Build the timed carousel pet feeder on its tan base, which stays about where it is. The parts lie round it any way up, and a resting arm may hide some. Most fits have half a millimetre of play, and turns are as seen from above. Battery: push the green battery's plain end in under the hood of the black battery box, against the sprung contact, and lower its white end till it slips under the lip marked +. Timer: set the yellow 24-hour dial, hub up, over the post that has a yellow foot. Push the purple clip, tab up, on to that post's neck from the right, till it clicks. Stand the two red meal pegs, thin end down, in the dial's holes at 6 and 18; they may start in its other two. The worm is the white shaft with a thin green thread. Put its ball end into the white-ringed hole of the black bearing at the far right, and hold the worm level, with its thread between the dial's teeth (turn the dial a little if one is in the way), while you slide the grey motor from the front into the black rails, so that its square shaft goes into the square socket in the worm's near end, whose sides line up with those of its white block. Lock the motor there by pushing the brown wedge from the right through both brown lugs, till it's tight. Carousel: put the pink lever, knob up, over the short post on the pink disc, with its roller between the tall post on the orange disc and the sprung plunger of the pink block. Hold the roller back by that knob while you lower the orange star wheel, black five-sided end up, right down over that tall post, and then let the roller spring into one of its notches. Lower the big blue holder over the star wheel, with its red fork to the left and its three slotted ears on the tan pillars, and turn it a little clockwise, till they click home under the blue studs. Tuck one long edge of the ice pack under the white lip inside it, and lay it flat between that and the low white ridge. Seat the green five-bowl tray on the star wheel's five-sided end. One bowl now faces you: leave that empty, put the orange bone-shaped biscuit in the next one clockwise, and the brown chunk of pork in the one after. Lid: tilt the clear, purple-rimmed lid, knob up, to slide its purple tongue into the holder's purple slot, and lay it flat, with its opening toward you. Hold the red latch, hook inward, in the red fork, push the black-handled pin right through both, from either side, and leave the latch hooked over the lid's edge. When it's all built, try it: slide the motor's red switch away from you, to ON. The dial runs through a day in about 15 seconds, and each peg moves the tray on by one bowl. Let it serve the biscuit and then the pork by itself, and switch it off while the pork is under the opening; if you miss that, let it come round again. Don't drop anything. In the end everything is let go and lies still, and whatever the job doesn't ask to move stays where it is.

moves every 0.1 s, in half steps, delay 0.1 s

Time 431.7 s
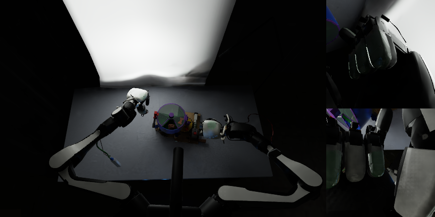C565 R562760343499599489599500485022 L477747370554584493513500599024

hold
hold
hold
hold
hold
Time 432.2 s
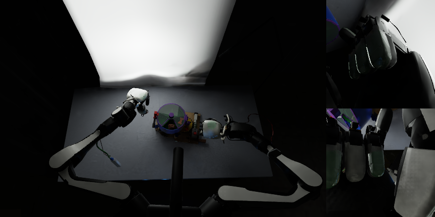C565 R562760343499599489599500485022 L477747370554584493513500599024

hold
hold
hold
hold
hold
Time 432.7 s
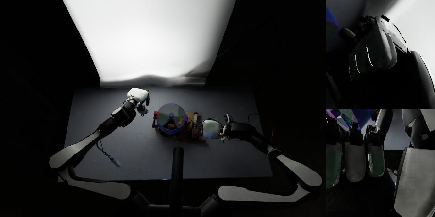C565 R562760343499599489599500485022 L477747370554584493513500599024

done
